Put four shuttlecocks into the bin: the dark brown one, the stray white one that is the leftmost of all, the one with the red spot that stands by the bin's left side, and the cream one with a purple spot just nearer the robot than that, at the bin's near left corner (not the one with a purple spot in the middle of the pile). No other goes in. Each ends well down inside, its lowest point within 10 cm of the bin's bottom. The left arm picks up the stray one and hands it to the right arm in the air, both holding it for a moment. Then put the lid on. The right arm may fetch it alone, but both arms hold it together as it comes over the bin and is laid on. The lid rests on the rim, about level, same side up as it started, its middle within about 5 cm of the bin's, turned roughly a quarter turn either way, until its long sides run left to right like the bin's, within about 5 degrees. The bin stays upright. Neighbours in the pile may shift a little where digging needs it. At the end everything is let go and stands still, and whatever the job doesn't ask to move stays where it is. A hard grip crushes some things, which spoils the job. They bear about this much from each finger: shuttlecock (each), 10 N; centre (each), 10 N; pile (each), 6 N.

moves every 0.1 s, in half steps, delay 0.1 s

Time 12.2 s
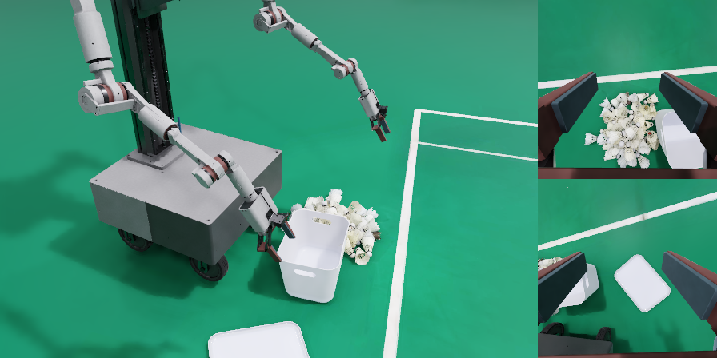C534 R506726489548588495454520413078e395630538 L610733658547585477460497408068e502629716 E500560

R493526504505500504500 L505520497
R493524504505500504500 L505520497502498504500
R493526504505500504500 L504522498
R495522503504500503500 L504518495499500503500
R496522505505500502500 L504520498500498504495
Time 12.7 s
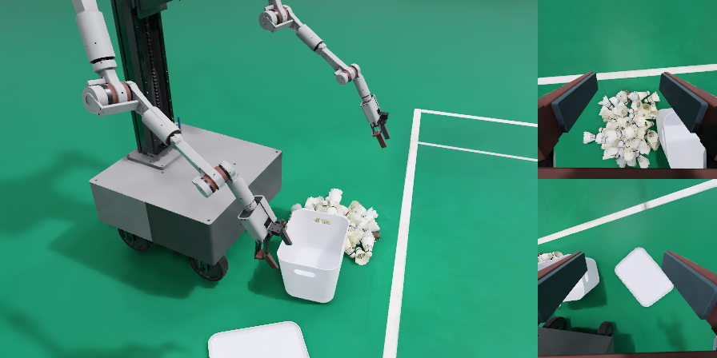C534 R503733490544590498453521414078e399629536 L611739658544587478462496408068e508626712 E500560

R495526503506502503500 L508522498502498504495
R495526503505504504500 L507522496502500504500
R496524505505502504500 L507522496502498504500
R497526506506502503500 L507522496
R497526504505504502500 L506522494502500504500
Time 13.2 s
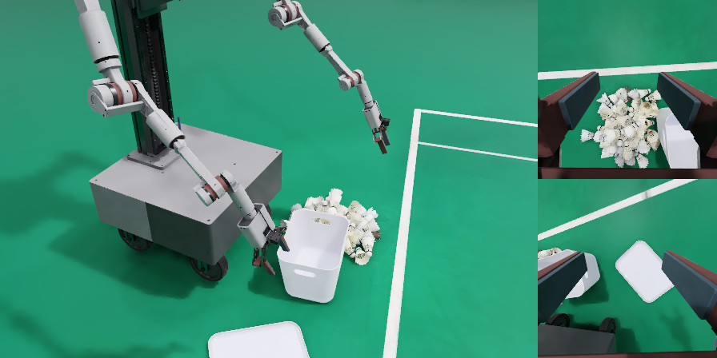C534 R502740491541591502451524417078e403628534 L612746657542588480463497407064e517620705 E500560

R496524505504504503500 L505522497
R496522505505506504494 L508520498502500504500
R497520504506508503494 L508522502505500504500
R497526504504508503495 L507528496502498504500
R497528504504508503500 L506530494500498504500
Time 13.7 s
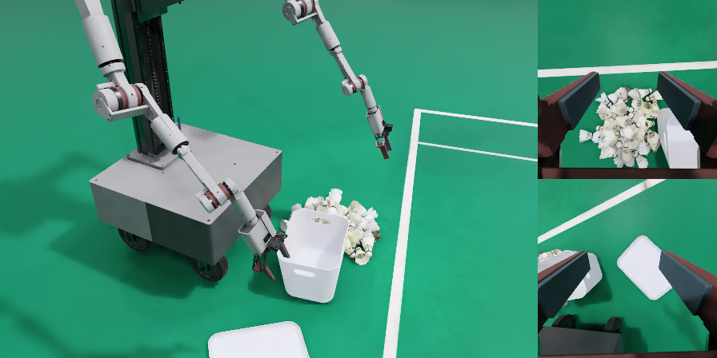C534 R502745491539592503444526421073e405632533 L614752657539590482464497407064e529613697 E500560

R496528505505508504500 L506530494500498504500
R496526502505510504500 L507528496502498504500
R498520501503506501500 L504522498
R499520503503506501495 L505522497501500502494
R497524504505508504495 L505526497502498504494
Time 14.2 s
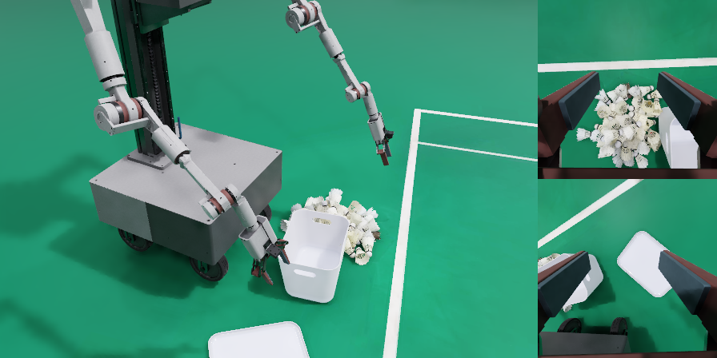C534 R501751492537593504438528427071e404642534 L615759656536592484465497406062e531620695 E500560

R497528504505508504500 L507530496500498504500
R499526503504510503500 L507530496500500504500
R499526503504510503500 L507530496502498504500
R498528505505508502500 L507530496502498504500
R500520504503506501500 L504522495
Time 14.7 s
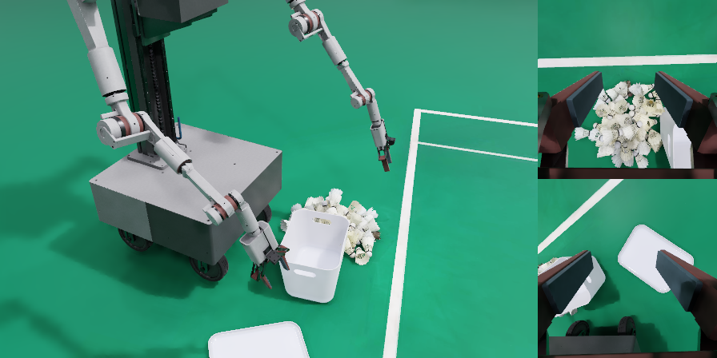C534 R500757494534594505431529434068e403652535 L616766656532594486467497406058e534627693 E500560

R499522503504506503494 L504522495501498502500
R500522504506508503494 L504528498502498504500e514522488
R499528503505510504500 L507530496502500504500e518524486
R499528503504510503500 L509528495502500504500
R500526504504508503500 L507530496500498504500
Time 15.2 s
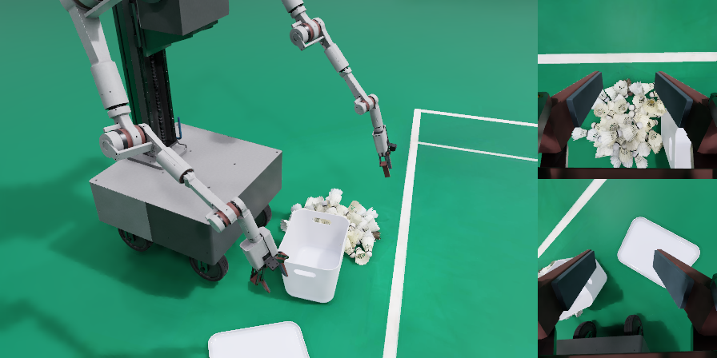C534 R500763495532595506425529441063e403662535 L617773655530595488468498405058e535635692 E500560

R500528504504508503500 L505530497500498504500
R500520504504506503500 L505522497
R500520504504506503495 L505522497501500502495
R502524504504508503495 L505526497502498504495
R502528504504510503500 L507530496502498504500
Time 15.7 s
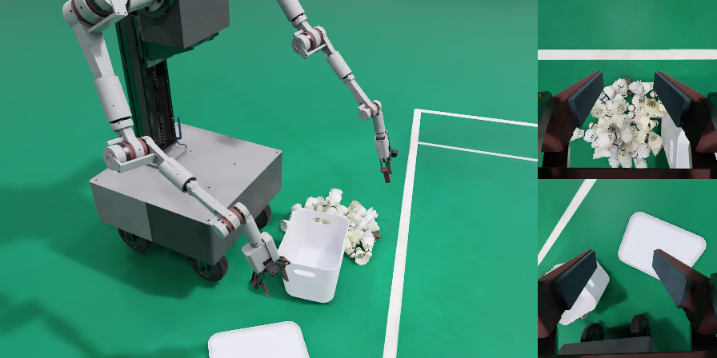C534 R499769496529595508420529448059e403673536 L618779655526596489470498405054e537643691 E500560

R502526504505510502500 L507530496502498504500
R500526504506508503500 L507530496502498504500
R500528504505508504500 L507530496502500504500
R504520503503506501500 L505524497
R502520504503506501495 L505522497499498503500
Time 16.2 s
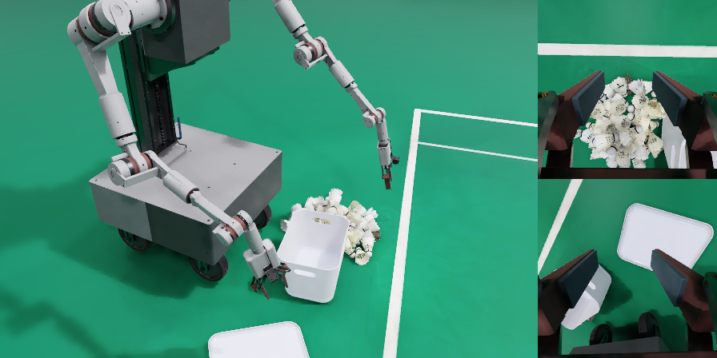C534 R499775498527596510415529456059e404685536 L619786654523597491471498404054e539652691 E500560

R500524504504510503495 L505526497500498504500
R502528504505510504500 L507530496502498504500
R502528504505508504500 L508532498502498504500
R505526504504508503500 L506532499502500504500
R503526505505510502500 L508530498502500504500
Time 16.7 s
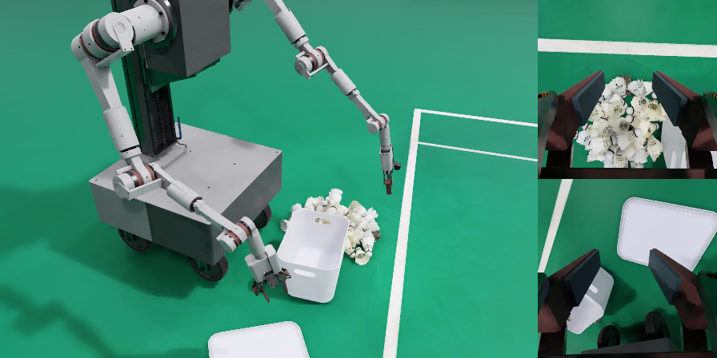C534 R499781499525596512410527465054e406695536 L620793653520598492473498404054e541662691 E500560

R502520504503506501500 L507522496
R501520502504506503495 L506522499502498504494
R502524504505508504495 L505526497503498505494
R504526503504510503500 L507532496
R503526505505510502500 L508532498502500504500
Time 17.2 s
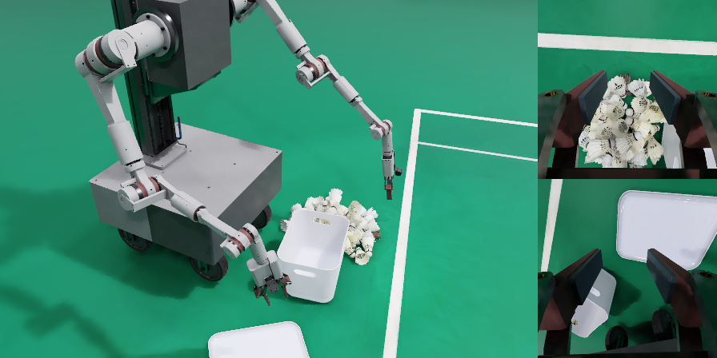C534 R500786500523596514407526473050e408706536 L622799652517598494474498404048e543670691 E500560

R503526505504508503500 L508530498503498505500
R502526504504508503500 L509530500503498505500
R504520503504506503500 L509524500
R504520503504506503495 L509524500503500505500
R504524503504508503495 L507528496
